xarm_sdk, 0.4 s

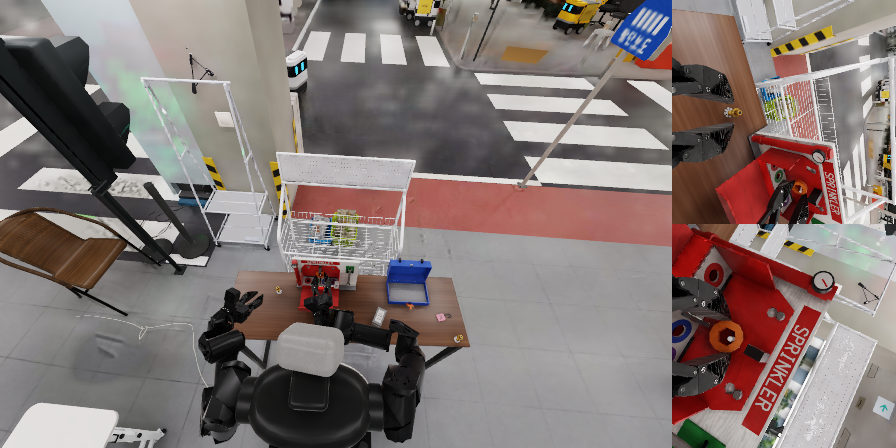R 535 33 206, 99 14 -9, 17 -88 45, 41. L 405 301 246, 76 -31 -57, -38 -93 0, 26. Camera -45 -56 1357, 62 2 -79, 5 -100 1
right.set_servo_cartesian([535.1, 32.7, 205.9, 101.2, -62.8, 88.4])
right.set_gripper_position(358)
left.set_servo_cartesian([404.6, 300.9, 245.7, 179.7, -55.0, -21.9])
left.set_gripper_position(223)

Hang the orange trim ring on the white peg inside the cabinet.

right.set_servo_cartesian([536.2, 33.7, 207.4, 100.9, -63.2, 88.6])
right.set_gripper_position(473)
left.set_servo_cartesian([404.5, 301.0, 245.7, 179.7, -55.0, -21.9])
left.set_gripper_position(224)
